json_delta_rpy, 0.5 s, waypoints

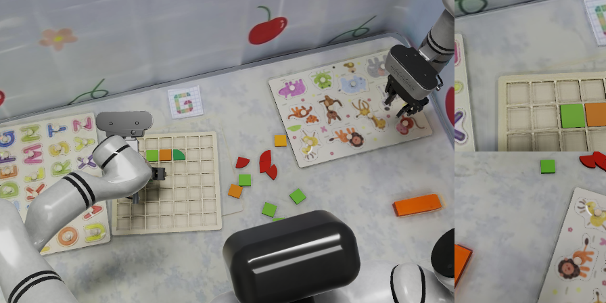R 374 -380 132, -6 16 -98, 94 35 0, 30. L 402 139 40, 26 -7 -96, -27 -96 0, 23. Camera -47 97 1212, 36 -11 -93, -28 -96 0

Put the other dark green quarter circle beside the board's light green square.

{"right": {"position": {"x": 0.0, "y": -0.1, "z": 0.0}}, "left": {"position": {"x": 11.9, "y": 16.4, "z": -1.9}, "rotation": {"roll": 0.0, "pitch": 0.5, "yaw": 1.4}, "grip": 0.30}}
